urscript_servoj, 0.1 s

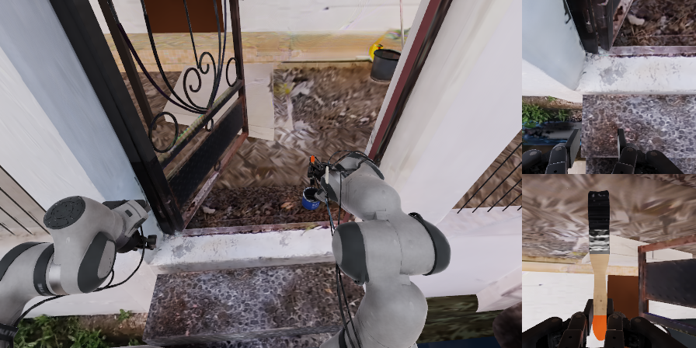R joints 10 11 -15 -119 142 151 30, 738 -338 342, 94 21 -27, -22 97 -3, 19. L joints 0 -64 0 -154 0 108 -1, 304 309 424, 31 0 -95, 0 -100 0, 47. Camera -83 -32 1122, 70 -5 -71, -6 -100 0
servoj([0.1712, 0.1836, -0.2552, -2.0720, 2.4819, 2.6379, 0.5193]) # right
rq_move(201) # right
servoj([0.0011, -1.1172, -0.0033, -2.6956, -0.0041, 1.8868, -0.0118]) # left
rq_move(120) # left

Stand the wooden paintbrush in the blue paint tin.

servoj([0.1730, 0.1947, -0.2582, -2.0679, 2.5222, 2.6863, 0.5173]) # right
rq_move(255) # right
rq_move(122) # left
